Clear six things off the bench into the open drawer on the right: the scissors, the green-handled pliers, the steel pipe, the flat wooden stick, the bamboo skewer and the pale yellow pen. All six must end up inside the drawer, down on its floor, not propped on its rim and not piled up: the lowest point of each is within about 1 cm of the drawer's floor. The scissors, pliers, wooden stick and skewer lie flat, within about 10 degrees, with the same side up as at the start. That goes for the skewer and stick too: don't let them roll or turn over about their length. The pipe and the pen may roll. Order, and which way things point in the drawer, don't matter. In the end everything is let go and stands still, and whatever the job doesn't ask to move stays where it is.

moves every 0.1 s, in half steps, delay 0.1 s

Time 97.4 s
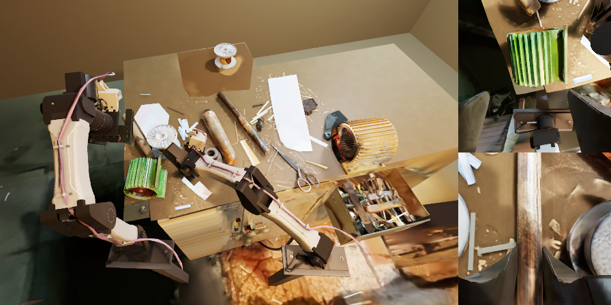C557 R459725393506558581596520478026 L410655363502589546600500496087

R498490501501500502475
R504470499
R508450498
R512418499
R516384504505502505490
R515354510510504508490
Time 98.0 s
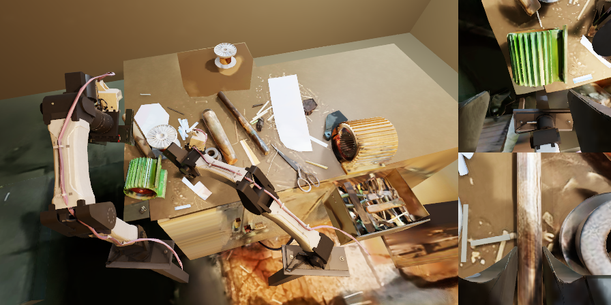C557 R461725390507563578597515479026 L410655363502589546600500496087

R504358522518506514490
R499334534526508518490
R498338540530510519490
R496342545532510520490
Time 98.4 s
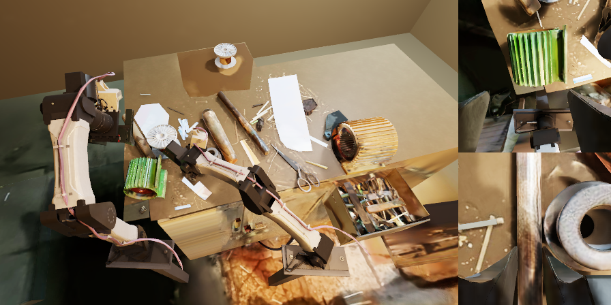C557 R463722385508569572598509481026 L410655363502589546600500496087

R495350551535512522490
R497352551536512519490
R498350552536512519490
R500350552538514519490
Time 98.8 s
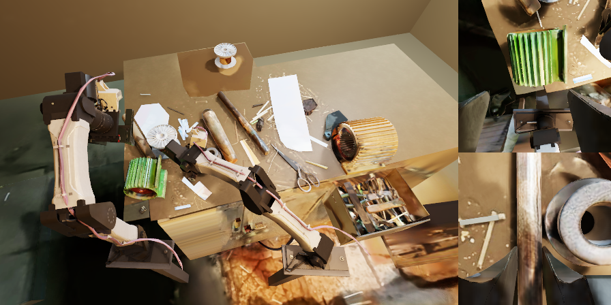C557 R463722385507570571598510481026 L410655363502589546600500496087

R503358549536514517490
R507378542532512512490
R513418532524512506490
R518466522515510496490
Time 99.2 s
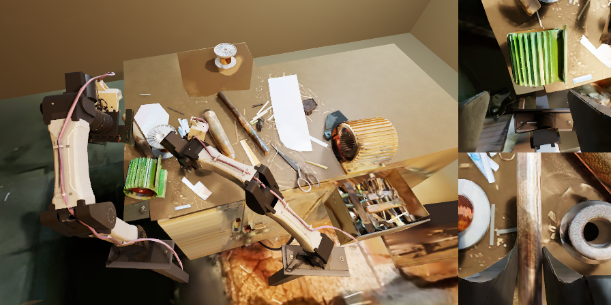C557 R460705389501562578596522481026 L410655363502589546600500496087

R518508512506508492490
R514530505499504490490
R509534502496502493490
R506534498496500493490
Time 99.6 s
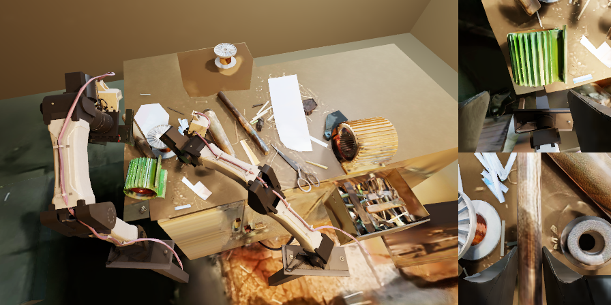C557 R462699391504557582595524479026 L410655363502589546600500496087

R504534499496500493490
R501532498496500493490
R501532498497500495490
R499532498497500495490
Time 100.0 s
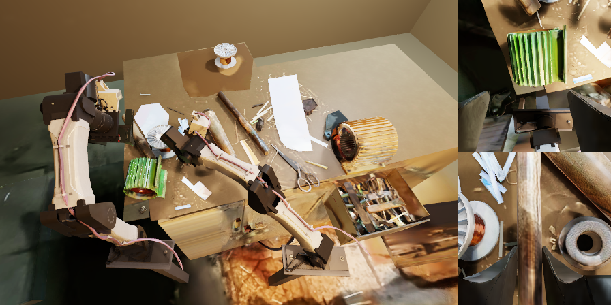C557 R462699391504557582595523479026 L410655363502589546600500496087

R499526498
R499522498
R499512498
hold
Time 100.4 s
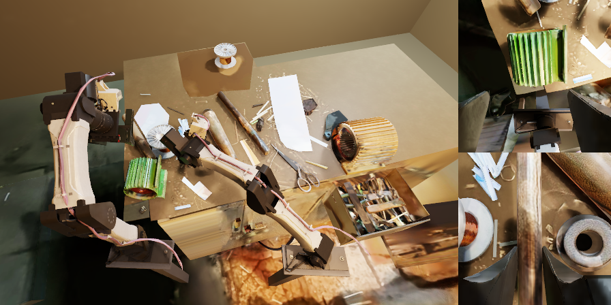C557 R462703391506558581596520479026 L410655363502589546600500496087

hold
hold
R523492485499506498490
R548484472499514496490
R570464460498520494490
